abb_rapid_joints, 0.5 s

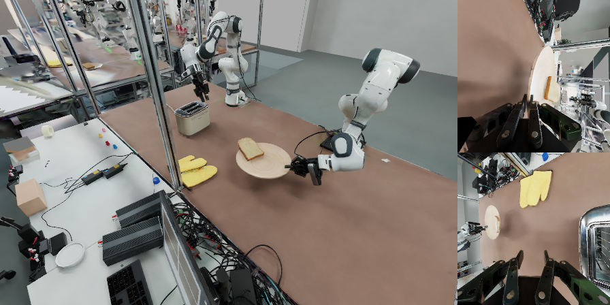R joints 27 0 -11 -122 38 128 -8, 534 -261 298, 3 52 -85, 7 -85 -52, 47. L joints 38 20 -30 -132 -79 127 55, 553 426 145, 30 -84 -46, 17 -42 89, 7. Camera 1385 832 925, -55 -56 -61, -71 70 0
T_ROB_R: MoveAbsJ [27.1,-0.4,-11.3,-121.7,38.4,127.7,-8.3], vmax, fine, tool0;
T_ROB_R: g_MoveTo 47.2;
T_ROB_L: MoveAbsJ [37.8,20.2,-29.7,-131.6,-78.9,127.0,55.4], vmax, fine, tool0;
T_ROB_L: g_MoveTo 7.3;

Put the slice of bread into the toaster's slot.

T_ROB_R: MoveAbsJ [28.9,10.5,-5.2,-120.6,82.9,130.3,-33.1], vmax, fine, tool0;
T_ROB_R: g_MoveTo 47.0;
T_ROB_L: MoveAbsJ [33.5,-6.9,-38.6,-151.8,-104.4,127.5,54.2], vmax, fine, tool0;
T_ROB_L: g_MoveTo 0.3;
